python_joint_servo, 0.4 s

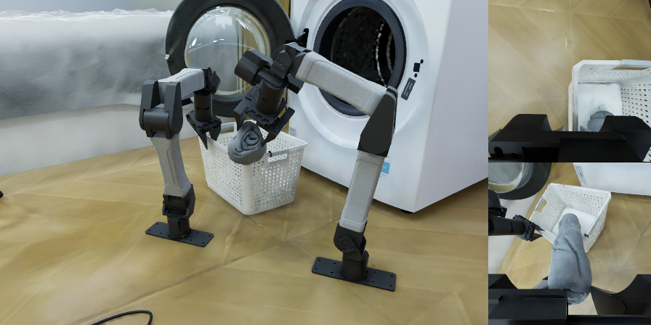R joints 88 82 105 -84 33 88, 66 48 310, 56 39 -73, 1 -89 -46, 74. L joints 5 75 77 -69 -10 -48, 262 271 192, 37 21 -91, 78 -60 18, 27. Camera -857 -304 629, 86 35 -37, 37 -93 -1
right.servo_j([1.539, 1.433, 1.834, -1.467, 0.580, 1.528])
right.gripper.move(0.074)
left.servo_j([0.094, 1.306, 1.342, -1.207, -0.176, -0.831])
left.gripper.move(0.027)

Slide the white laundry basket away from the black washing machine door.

right.servo_j([1.533, 1.437, 1.808, -1.445, 0.607, 1.526])
left.servo_j([0.093, 1.306, 1.354, -1.202, -0.176, -0.831])
